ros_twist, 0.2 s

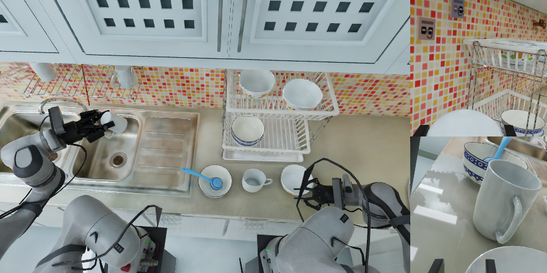R 246 -377 73, 8 94 -34, 95 3 30, 34. L 389 388 379, 52 -85 -3, -85 -52 9, 59. Camera -114 -17 1105, 52 5 -85, 7 -100 -2

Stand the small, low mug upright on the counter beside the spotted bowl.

right_twist: {linear: {x: -0.014, y: 0.039, z: 0.095}, angular: {x: 0.01, y: 0.04, z: 0.05}}
right_gripper: {position: 0.075}
left_twist: {linear: {x: -0.027, y: -0.033, z: -0.015}, angular: {x: -0.10, y: -0.05, z: -0.12}}
left_gripper: {position: 0.019}
